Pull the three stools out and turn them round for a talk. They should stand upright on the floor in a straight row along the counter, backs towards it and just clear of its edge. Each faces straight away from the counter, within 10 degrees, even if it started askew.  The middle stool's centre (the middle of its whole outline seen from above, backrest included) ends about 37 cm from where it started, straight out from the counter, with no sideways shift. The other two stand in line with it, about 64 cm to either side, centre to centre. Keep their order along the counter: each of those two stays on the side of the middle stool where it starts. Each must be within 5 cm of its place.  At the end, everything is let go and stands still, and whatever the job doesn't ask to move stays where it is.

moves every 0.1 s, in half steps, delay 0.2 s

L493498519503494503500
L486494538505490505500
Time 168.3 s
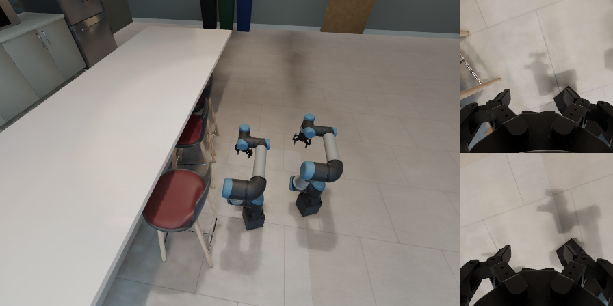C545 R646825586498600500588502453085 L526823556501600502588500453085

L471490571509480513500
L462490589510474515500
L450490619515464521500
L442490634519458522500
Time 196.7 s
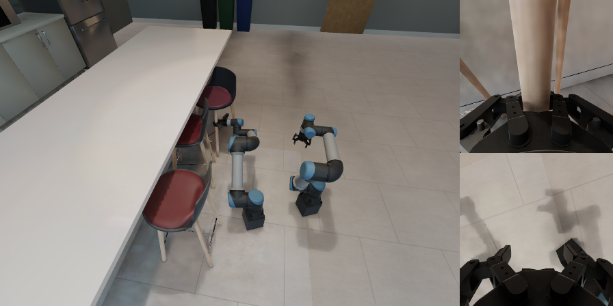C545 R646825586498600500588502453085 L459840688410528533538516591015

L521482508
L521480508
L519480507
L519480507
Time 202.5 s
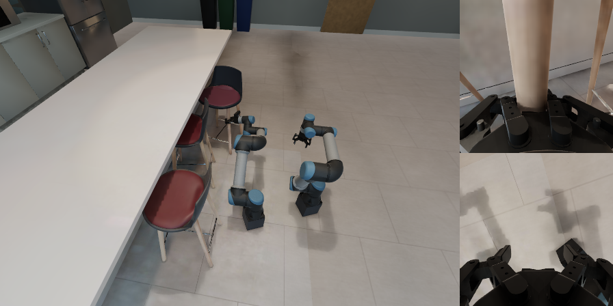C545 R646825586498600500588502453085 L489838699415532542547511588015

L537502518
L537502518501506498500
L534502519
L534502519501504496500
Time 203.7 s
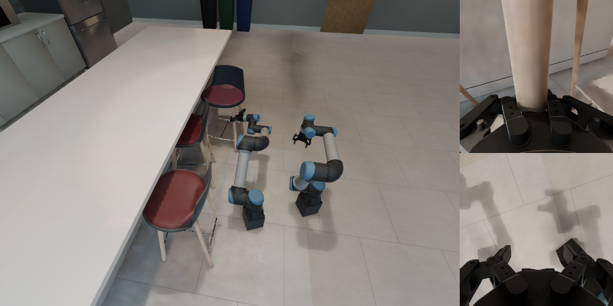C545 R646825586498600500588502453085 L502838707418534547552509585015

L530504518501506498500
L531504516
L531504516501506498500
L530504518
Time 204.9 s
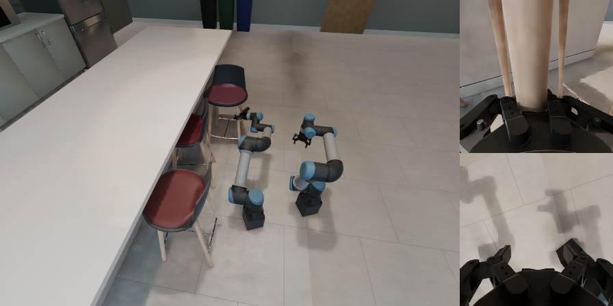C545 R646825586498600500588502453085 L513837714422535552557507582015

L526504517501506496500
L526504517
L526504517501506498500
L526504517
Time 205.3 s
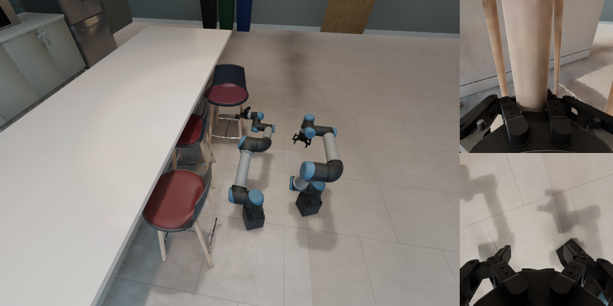C545 R646825586498600500588502453085 L516837717424535554559506580015

L527504515501506498500
L529504516501506498500
L526504517501506498500
L528504518502506499500
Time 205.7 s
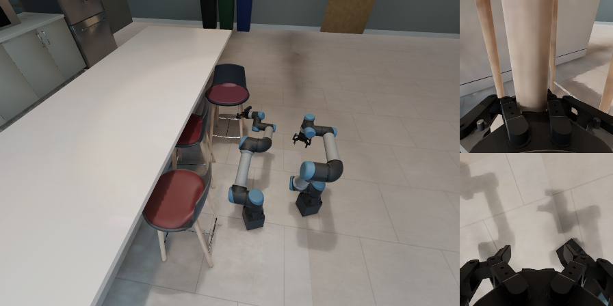C545 R646825586498600500588502453085 L519837719425536556561505579015

L528504518501506496500
L528504518501508498500
L528504518501508498500
L526504517501508498500
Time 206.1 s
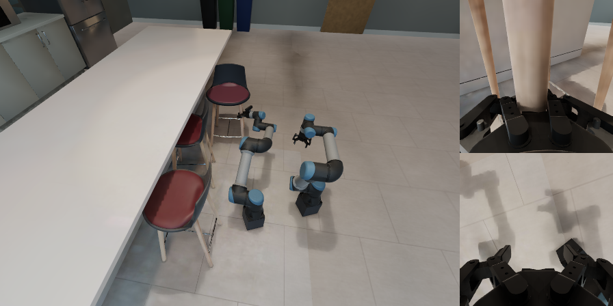C545 R646825586498600500588502453085 L522837722427536558564503577015

L526504517501506498500
L528504518501508498500
L528504518502508499500
L528504518501508496500
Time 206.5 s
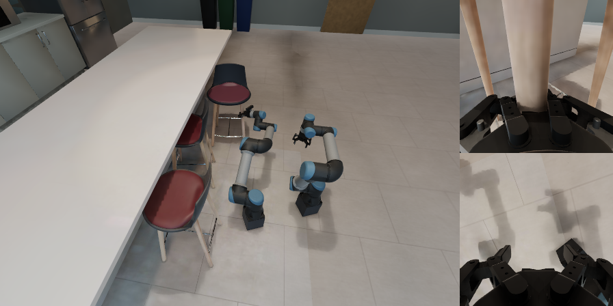C545 R646825586498600500588502453085 L525837725430536561566503575015

L530504518501508498500
L530504518501510498500
L530504518502510499500
L528504518503510497500
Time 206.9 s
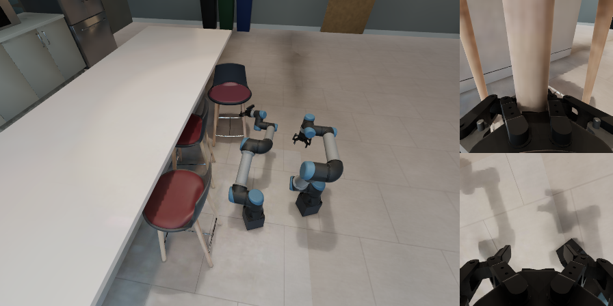C545 R646825586498600500588502453085 L529837728433536564569501572015

L527504515501508498500
L522504512501508498500
L520504509501506498500
L517504507
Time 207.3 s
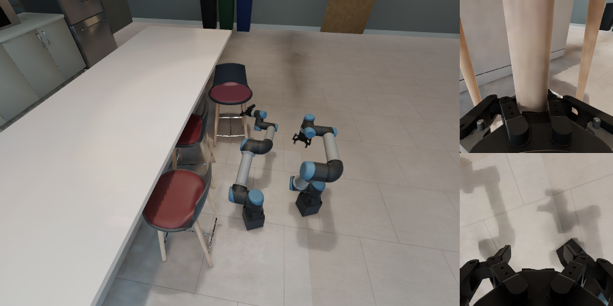C545 R646825586498600500588502453085 L532837730436536568573500569015

L512506503
L510506503
L510506503
L510504503
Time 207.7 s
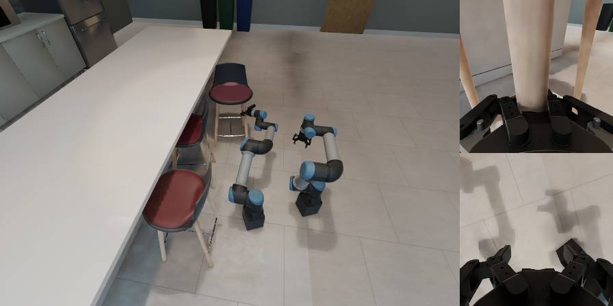C545 R646825586498600500588502453085 L533837731437536569574499567015

L510504503
L510504503
L508504502
L508504500500502500540
L508504500500502500540
L508504500500502500539
L506500502500502500527
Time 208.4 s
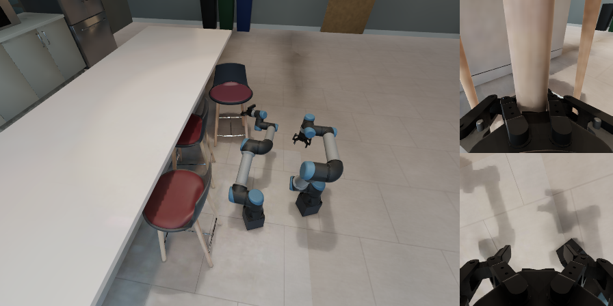C545 R646825586498600500588502453085 L533837731438536569574499567022

L506500502500502500516
L506500502
hold
hold
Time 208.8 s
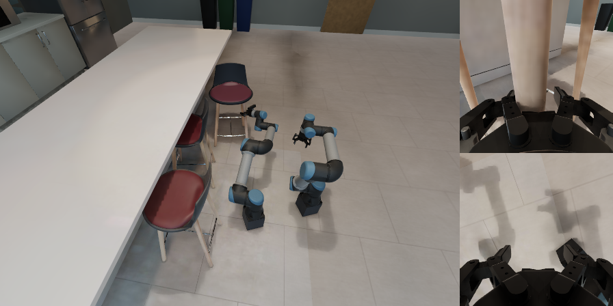C545 R646825586498600500588502453085 L533837731438536570575499567055

hold
hold
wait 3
L511492489500500500530
L524486479500500500530
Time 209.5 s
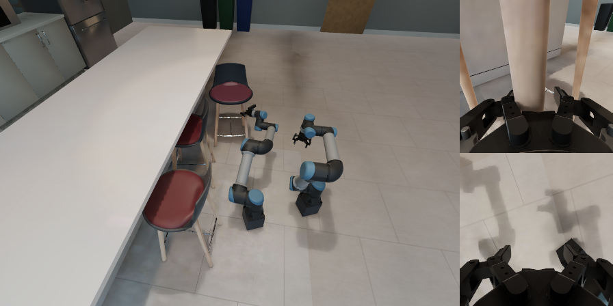C545 R646825586498600500588502453085 L534837731438536570575499566055

L543472455500500500528
L551462441500498500517
L547458423499498502505
L538460419498498501500
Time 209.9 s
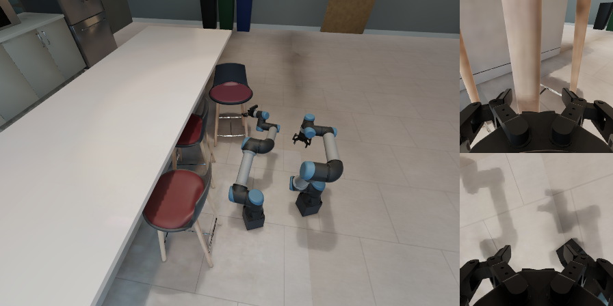C545 R646825586498600500588502453085 L539836726438537570575500566082

L510476422495498503500
L489488431495498505500
L445512434492496508500
L419526429489496511500
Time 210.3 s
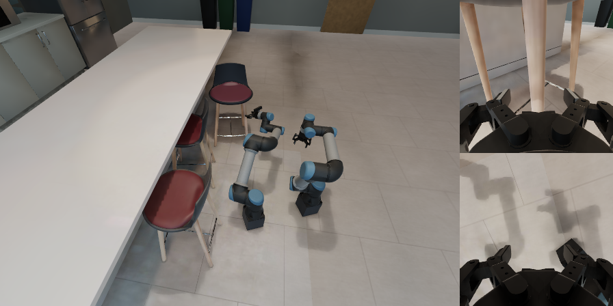C545 R646825586498600500588502453085 L545832712437538568574503567085

L389544434487498511500
L379550441487502509500
L374556469491508502500
L377558488497514497500
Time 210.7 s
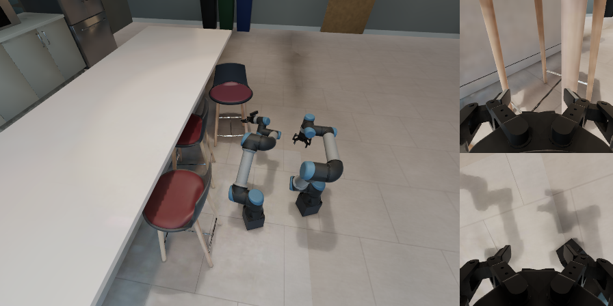C545 R646825586498600500588502453085 L532839701434539565573513567085

L375562511503520495500
L369570517505522495500
L365576518507522498500
L365578516506522500500
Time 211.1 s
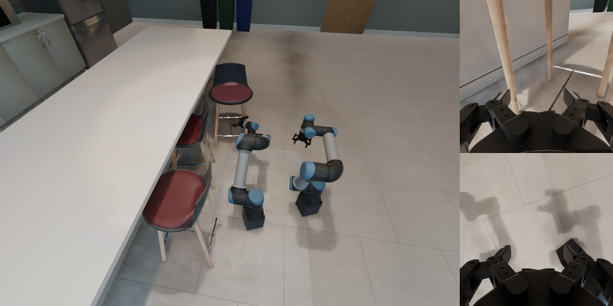C545 R646825586498600500588502453085 L510850700442540571580512558085

L366580512507524504500
L366580514507528506500
L382570510506528508500
L399560508506526508500
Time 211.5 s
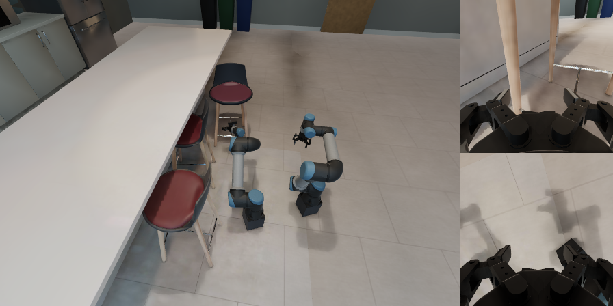C545 R646825586498600500588502453085 L487864703454536581589510545085

L427542502504520507500
L442532499503514505500
L468516498501506502500
L482510497
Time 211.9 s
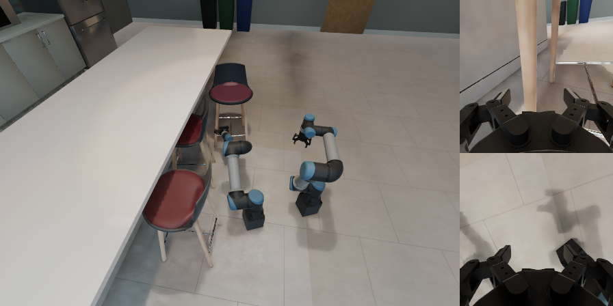C545 R646825586498600500588502453085 L471873705467531589594513531085

L493504496
L493504496
L493504496
L493504496
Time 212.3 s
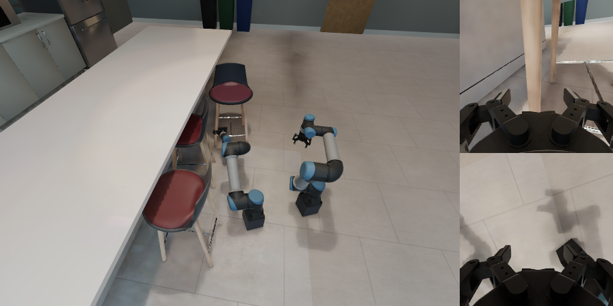C545 R646825586498600500588502453085 L469875705468530590595513529085

L494504498
L496502499
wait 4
L490506514
L484512529
L477520550
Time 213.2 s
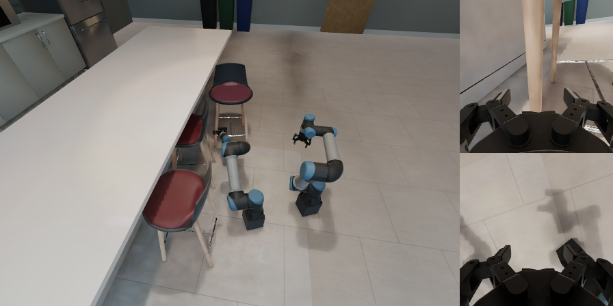C545 R646825586498600500588502453085 L468875705468531590595513529085

L474524559
L474526561
L476524558
L482520545498500499485
